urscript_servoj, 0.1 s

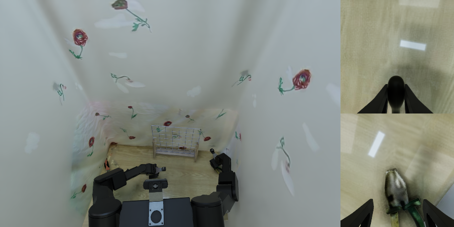R joints -27 30 3 -39 -12 42 53, 450 -438 47, 18 8 -98, 39 -92 0, 59. L joints 39 -23 -80 75 24 -23 -46, 388 48 61, 20 -26 -95, -98 -7 -18, 19. Camera -113 -55 1347, 66 -2 -75, -4 -100 -1
servoj([-0.4681, 0.5290, 0.0607, -0.6861, -0.2172, 0.7302, 0.9243]) # right
rq_move(104) # right
servoj([0.6892, -0.3966, -1.3941, 1.3103, 0.4232, -0.4004, -0.7964]) # left
rq_move(207) # left

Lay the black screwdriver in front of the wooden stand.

rq_move(103) # right
servoj([0.7417, -0.3732, -1.4531, 1.2933, 0.3380, -0.4866, -0.7172]) # left
rq_move(255) # left
